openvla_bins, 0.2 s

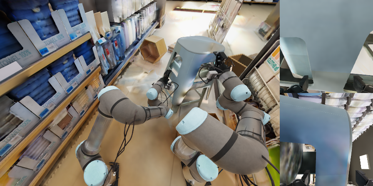R 468 -227 741, -6 -77 64, -4 -63 -77, 88. L 258 -158 986, 57 -56 60, -3 72 70, 87. Camera 969, -1 -68 -73

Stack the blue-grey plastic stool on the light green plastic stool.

129 132 110 128 128 128 255 119 130 111 128 128 128 255
